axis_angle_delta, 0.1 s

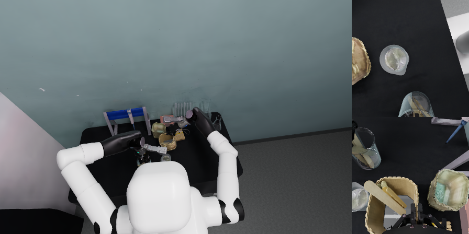R 563 -7 169, 1 69 -73, 99 8 9, 3. L 390 129 142, 3 -15 -99, -98 20 -6, 1. Camera -111 -24 1213, 62 -4 -79, -8 -100 -1

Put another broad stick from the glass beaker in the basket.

right position: 0.0 0.0 0.0; rotation: -0.09 0.01 -1.00 0.1; gripper: 0.0
left position: -0.6 -1.4 3.1; rotation: -0.52 -0.64 -0.57 0.2; gripper: 0.0
